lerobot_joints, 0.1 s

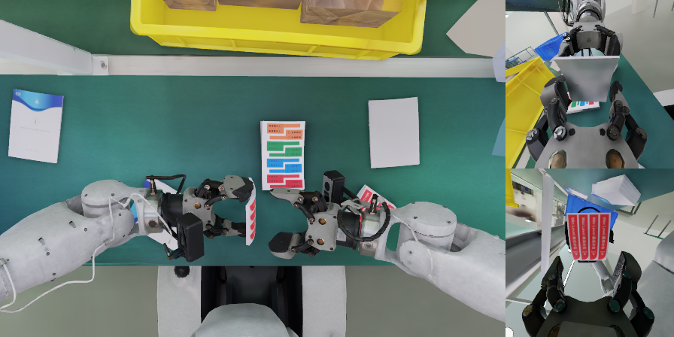R joints -10 -29 -32 -112 118 8 27, 273 -33 172, 9 96 -26, -95 0 -31, 96. L joints 26 -48 26 -87 63 -1 50, 283 4 144, 2 -100 -2, -95 -1 -32, 75. Camera 452 1 876, -13 0 -99, 0 -100 0
{"right_j1.pos": -10.0, "right_j2.pos": -28.6, "right_j3.pos": -31.6, "right_j4.pos": -112.1, "right_j5.pos": 118.3, "right_j6.pos": 7.5, "right_j7.pos": 27.1, "right_grip.pos": 80, "left_j1.pos": 25.6, "left_j2.pos": -48.0, "left_j3.pos": 25.6, "left_j4.pos": -87.5, "left_j5.pos": 63.2, "left_j6.pos": -0.8, "left_j7.pos": 50.2, "left_grip.pos": 62}

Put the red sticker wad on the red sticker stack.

{"right_j1.pos": -10.3, "right_j2.pos": -31.1, "right_j3.pos": -30.9, "right_j4.pos": -112.0, "right_j5.pos": 119.7, "right_j6.pos": 6.7, "right_j7.pos": 25.8, "right_grip.pos": 81, "left_j1.pos": 25.6, "left_j2.pos": -48.0, "left_j3.pos": 25.6, "left_j4.pos": -87.5, "left_j5.pos": 63.1, "left_j6.pos": -0.8, "left_j7.pos": 50.2, "left_grip.pos": 40}
